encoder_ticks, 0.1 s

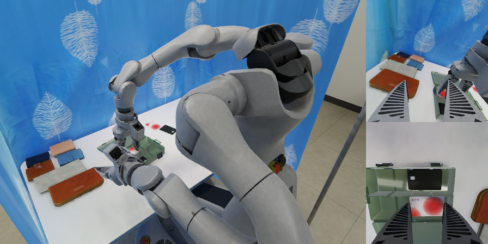R joints 29 18 -126 -57 8 25 57, 463 174 40, 12 2 -99, -14 99 0, 79. L joints 143 2 -23 -162 -41 24 3, 350 298 159, 92 0 -40, 13 -95 29, 94. Camera -309 504 756, 63 -53 -56, -64 -77 0
2377,2247,616,1395,2142,2337,2695,79,3673,2074,1786,201,1583,2326,2084,94

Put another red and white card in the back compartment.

2340,2240,631,1409,2114,2333,2704,76,3673,2074,1786,201,1583,2326,2084,95
